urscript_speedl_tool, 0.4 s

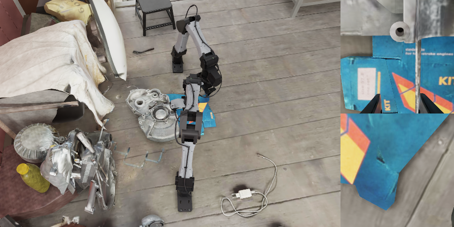R 187 1217 918, -5 100 -1, -51 -2 86, 98. L 84 1192 736, -11 99 -6, -15 4 99, 33. Camera 1296, 0 85 52, 100 0 0

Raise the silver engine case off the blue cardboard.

speedl(in_tool([-0.018, -0.021, 0.073, 0.02, -0.04, -0.04]), a=5) # right
rq_move(0) # right
speedl(in_tool([-0.031, 0.019, 0.067, -0.01, -0.03, -0.02]), a=5) # left
rq_move(171) # left
